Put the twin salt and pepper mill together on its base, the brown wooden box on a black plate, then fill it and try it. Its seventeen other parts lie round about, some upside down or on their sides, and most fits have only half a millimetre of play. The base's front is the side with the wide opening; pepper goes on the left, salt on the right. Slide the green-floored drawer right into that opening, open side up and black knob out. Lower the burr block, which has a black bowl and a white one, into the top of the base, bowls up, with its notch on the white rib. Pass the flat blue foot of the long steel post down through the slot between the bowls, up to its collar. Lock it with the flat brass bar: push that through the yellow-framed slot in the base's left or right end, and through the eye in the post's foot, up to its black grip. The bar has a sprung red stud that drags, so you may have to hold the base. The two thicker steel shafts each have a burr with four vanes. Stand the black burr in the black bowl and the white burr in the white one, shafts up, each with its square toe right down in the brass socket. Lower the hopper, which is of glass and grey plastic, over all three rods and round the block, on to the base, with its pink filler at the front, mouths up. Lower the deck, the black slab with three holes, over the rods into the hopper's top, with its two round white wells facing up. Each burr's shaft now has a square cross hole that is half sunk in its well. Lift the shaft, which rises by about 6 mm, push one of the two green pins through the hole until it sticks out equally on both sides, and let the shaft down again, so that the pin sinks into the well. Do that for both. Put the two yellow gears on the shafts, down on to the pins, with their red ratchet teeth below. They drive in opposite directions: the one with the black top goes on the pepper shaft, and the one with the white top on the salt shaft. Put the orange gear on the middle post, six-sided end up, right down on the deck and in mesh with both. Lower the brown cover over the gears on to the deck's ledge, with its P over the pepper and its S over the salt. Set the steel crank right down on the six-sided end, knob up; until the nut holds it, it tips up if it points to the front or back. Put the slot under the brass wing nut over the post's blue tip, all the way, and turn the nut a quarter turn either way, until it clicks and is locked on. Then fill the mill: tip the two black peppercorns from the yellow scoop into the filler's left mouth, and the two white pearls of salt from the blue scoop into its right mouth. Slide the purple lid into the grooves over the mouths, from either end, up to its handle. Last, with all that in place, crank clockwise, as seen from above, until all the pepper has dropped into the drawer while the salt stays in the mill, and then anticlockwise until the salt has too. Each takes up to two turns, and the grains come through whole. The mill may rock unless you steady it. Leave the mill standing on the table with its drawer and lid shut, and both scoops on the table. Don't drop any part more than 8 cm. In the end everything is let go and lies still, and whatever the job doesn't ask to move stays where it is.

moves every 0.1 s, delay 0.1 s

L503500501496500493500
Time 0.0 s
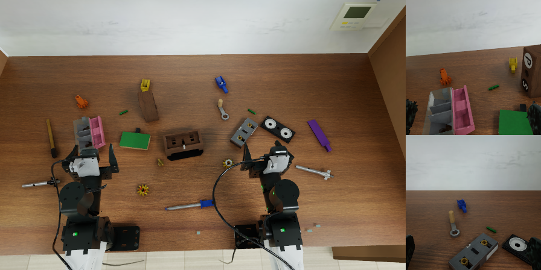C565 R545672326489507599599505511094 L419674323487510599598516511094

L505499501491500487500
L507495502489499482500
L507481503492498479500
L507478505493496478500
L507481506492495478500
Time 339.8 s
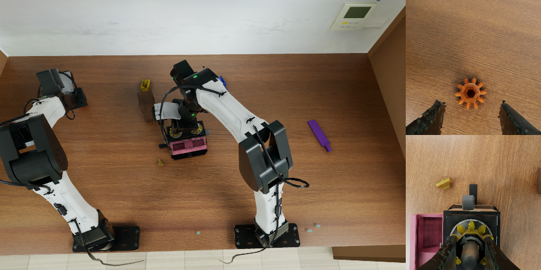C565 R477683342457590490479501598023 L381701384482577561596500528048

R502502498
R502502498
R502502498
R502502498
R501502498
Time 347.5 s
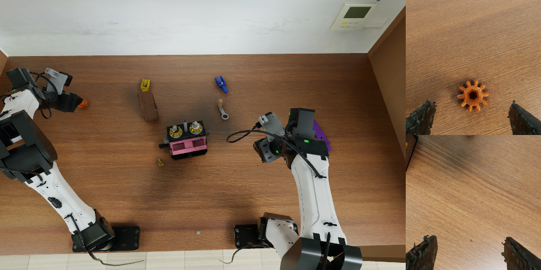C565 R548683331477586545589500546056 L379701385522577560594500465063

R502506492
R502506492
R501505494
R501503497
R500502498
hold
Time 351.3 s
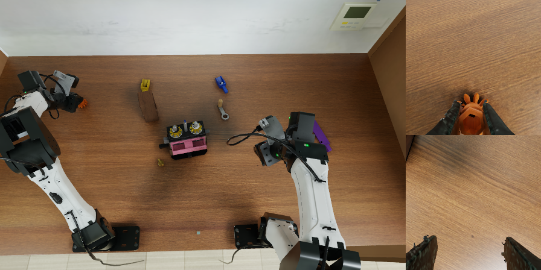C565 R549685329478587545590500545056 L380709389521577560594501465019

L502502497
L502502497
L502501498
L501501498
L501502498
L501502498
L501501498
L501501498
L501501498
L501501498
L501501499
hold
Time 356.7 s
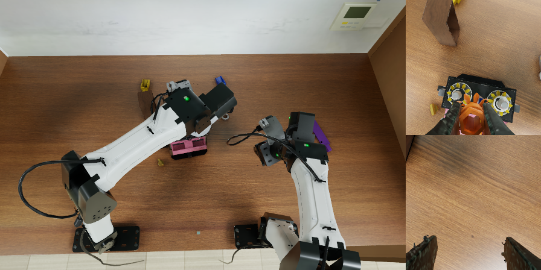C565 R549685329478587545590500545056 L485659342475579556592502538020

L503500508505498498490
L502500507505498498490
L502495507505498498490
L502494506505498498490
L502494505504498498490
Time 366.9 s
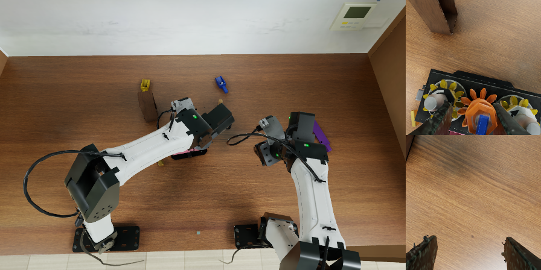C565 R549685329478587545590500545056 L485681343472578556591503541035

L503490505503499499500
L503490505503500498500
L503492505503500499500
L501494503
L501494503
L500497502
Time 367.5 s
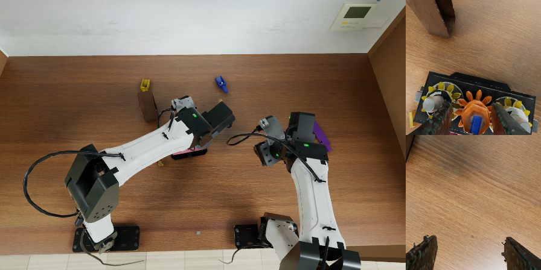C565 R549685329478587545590500545056 L485679344473577557591501541035

hold
hold
hold
L502493496
L505486493501500499500
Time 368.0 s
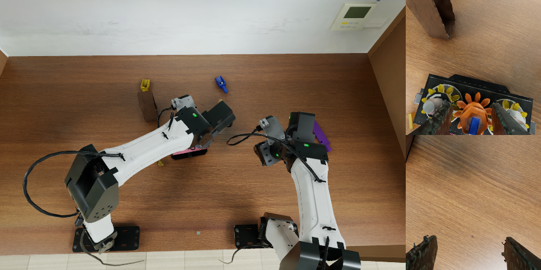C565 R549685329478587545590500545056 L485678345473577558591501541035

L510471485
L513460477501499497500
L505460488499494490500
L496467502497489483500
L486481509493487480508
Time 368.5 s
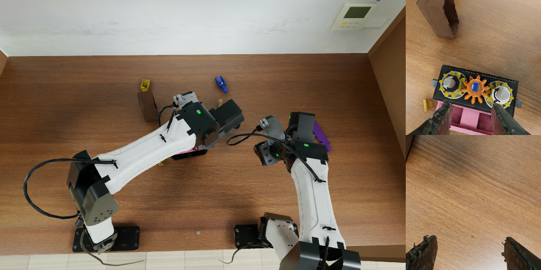C565 R549685329478587545590500545056 L488666339473578557591501541035

L481488512491486478508
L482492510490487476509
L483492508489487475505
L484494506489488475507
L486496506489488475505
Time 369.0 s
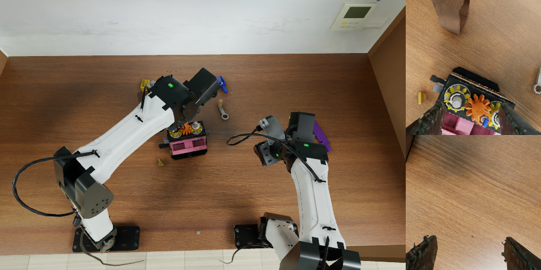C565 R549685329478587545590500545056 L478663346482588544580487559048

L487499506489488475507
L488499507490488474500
L489500508491488473506
L490500508491488473500
L490503507490489474507
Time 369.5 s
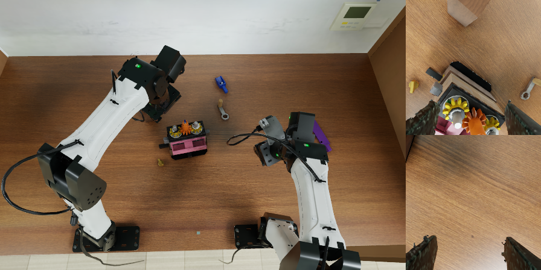C565 R549685329478587545590500545056 L468665352498595530562477575057

L490505507490489474505
L491508508490489474507
L491511507489489475505
L492515506487489475507
L492518508486489475505
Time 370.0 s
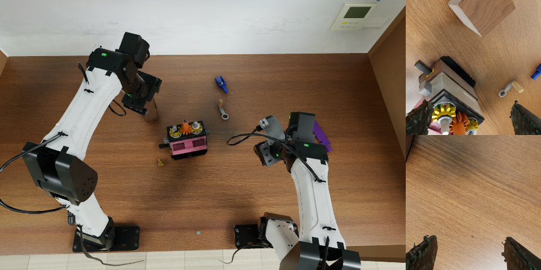C565 R549685329478587545590500545056 L459666358519595524541470586068

L492520509486489475507
L492519511487488474505
L492517511488488474507
L492517511488488474505
L492519511488488474506
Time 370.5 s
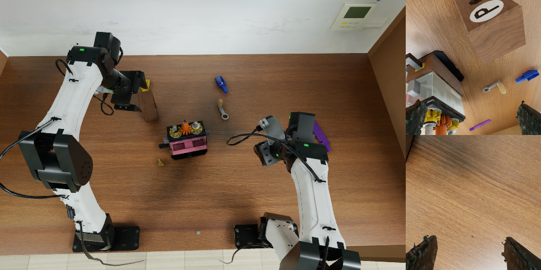C565 R549685329478587545590500545056 L451672364540590516517475595078

L492519512488488473500
L491522512488488473507
L491524512488487473505
L492525512489488474506
L494525509490489475500
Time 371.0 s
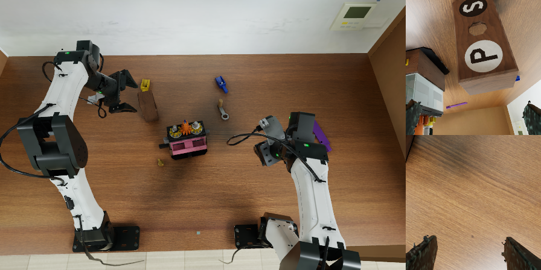C565 R549685329478587545590500545056 L443682370559579515495485599088

L499519504492492480500
L501517502493493483500
L502515502494494485500
L501516502494494486500
L504517499494496488500
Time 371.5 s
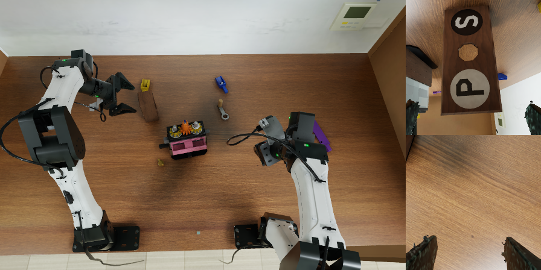C565 R549685329478587545590500545056 L439689374569570516484492598090

L508515497495497490500
L511512497496498491500
L512511496496499492500
L511512496496499492500
L512512495496499493500
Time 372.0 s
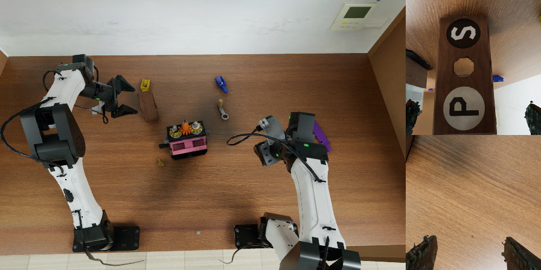C565 R549685329478587545590500545056 L439693375571568518481494598090

L513513495495499493500
L513510494495500493500
L512508494496500493500
L511506494496500493500
L510504494497500493500
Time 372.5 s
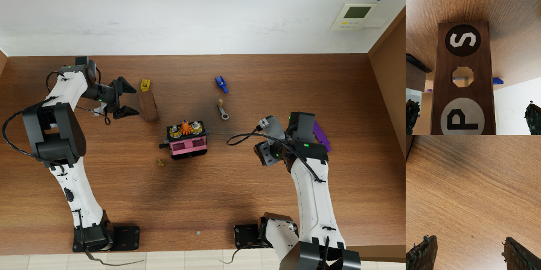C565 R549685329478587545590500545056 L440696375572568517481495598090

L510504494497500493500
L510504494497500494500
L509503495497500495500
L506501498498500496500
L503501499
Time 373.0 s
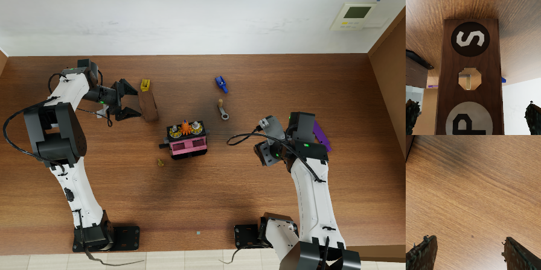C565 R549685329478587545590500545056 L442697374574565516480498598091

hold
hold
hold
hold
L503506501500499501500
L506511501500498500500
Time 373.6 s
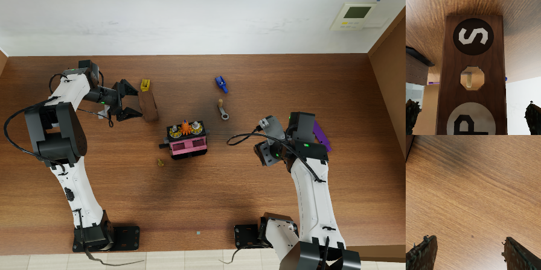C565 R549685329478587545590500545056 L443697374576563516480499598091

L508513499499497500500
L507508498
L506504499
L505501501
L505502501
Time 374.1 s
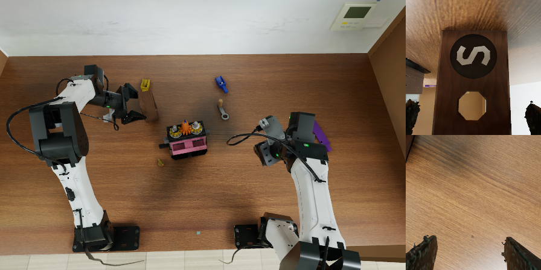C565 R549685329478587545590500545056 L445702374576563518478499597091

L505503500
L505504501
L504505500
L502503500
L501503499
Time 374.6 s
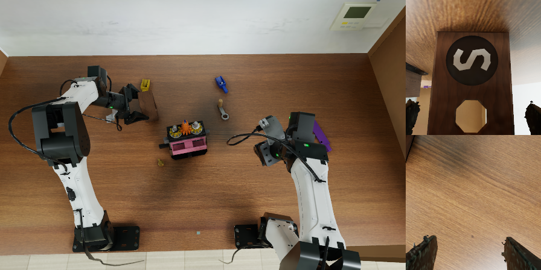C565 R549685329478587545590500545056 L447704375576563518477499597091

hold
hold
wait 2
L500501500500500501460
L500501500500500501460
L499501500500500501460
